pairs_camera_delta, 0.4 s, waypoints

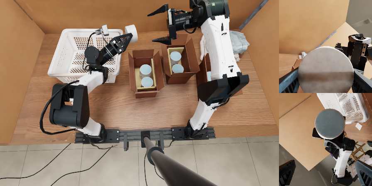R 53 -259 522, -95 7 29, 22 81 54, 90. L -48 -258 590, 79 -61 -5, 22 36 -91, 72. Camera 790, 0 -34 -94

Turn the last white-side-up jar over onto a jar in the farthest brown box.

R: position x=-6 y=+0 z=+17 rotation rx=-7.7 ry=-0.7 rz=+0.4 grip=+1 | L: position x=+6 y=+2 z=-12 rotation rx=+1.5 ry=+0.9 rz=+0.7 grip=-41
